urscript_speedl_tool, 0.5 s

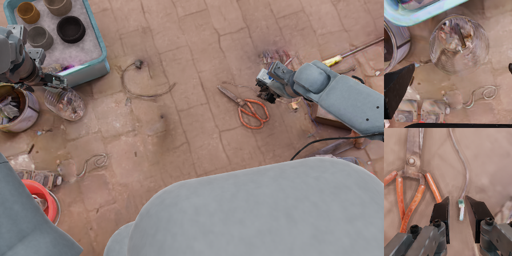R 236 1157 374, -28 94 18, 49 -1 87, 20. L -422 994 329, 0 100 0, 100 0 1, 100. Camera 1189, 0 98 21, 100 0 0

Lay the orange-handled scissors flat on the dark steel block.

speedl(in_tool([0.062, -0.069, 0.019, -0.05, 0.00, 0.20]), a=5) # right
rq_move(170) # right
speedl(in_tool([0.000, 0.000, 0.000, 0.00, 0.00, 0.00]), a=5) # left
rq_move(0) # left
